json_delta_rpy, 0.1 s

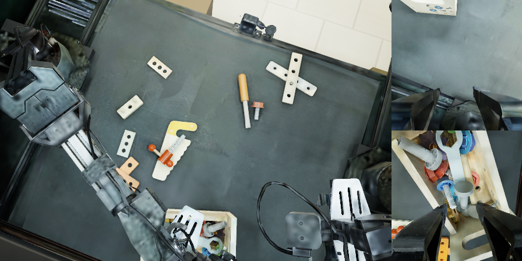R 278 25 115, 3 8 -100, 99 -11 2, 37. L 132 266 208, 3 -8 -100, -93 -38 1, 47. Camera 153 18 779, -17 -7 -98, -35 94 0

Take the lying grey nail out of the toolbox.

{"right": {"position": {"x": 1.1, "y": 0.8, "z": -2.6}, "rotation": {"roll": 0.0, "pitch": -0.1, "yaw": 0.6}, "grip": 0.63}, "left": {"grip": 0.78}}
